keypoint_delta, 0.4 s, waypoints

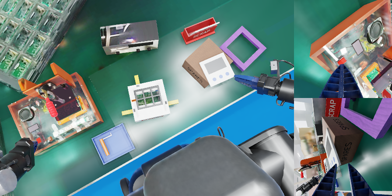R 378 977 240, -81 44 38, 40 90 -18, 25. L -432 950 -26, 1 91 42, 3 -42 91, 0. Camera 1071, 0 99 16, 100 0 0

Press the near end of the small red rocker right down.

R500500500498496501502504499 L500509501501499499501499499
